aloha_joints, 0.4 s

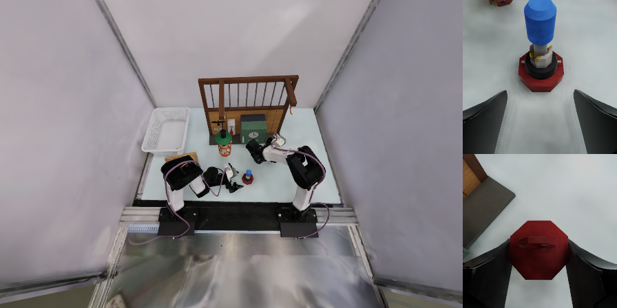R joints 36 105 59 -35 69 80, 349 -233 88, 60 -72 -35, -78 -63 -1, 57. L joints -49 110 16 77 24 7, 193 -13 39, 27 -93 -24, -96 -28 0, 84. Camera -180 7 961, 50 2 -86, 1 -100 -2
[-0.857, 1.912, 0.287, 1.350, 0.427, 0.118, 0.99, 0.629, 1.828, 1.037, -0.609, 1.213, 1.405, 0.68]

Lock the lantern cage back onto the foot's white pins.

[-0.857, 1.912, 0.287, 1.350, 0.427, 0.118, 1.00, 0.642, 1.695, 1.175, -0.837, 1.210, 1.352, 0.20]
